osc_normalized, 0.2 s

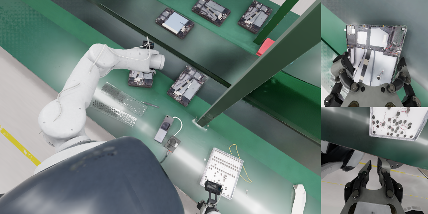R 271 -272 122, 13 11 -98, 64 -77 0, 17. L 426 575 18, 2 53 -85, 82 -49 -29, 121. Camera 199 14 1029, 14 24 -96, 85 -52 0

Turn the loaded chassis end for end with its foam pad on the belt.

[0.000, 0.000, 0.000, 0.000, 0.000, 0.000, 0.71, -0.062, 0.028, 0.001, -0.002, -0.002, 0.072, -1.00]
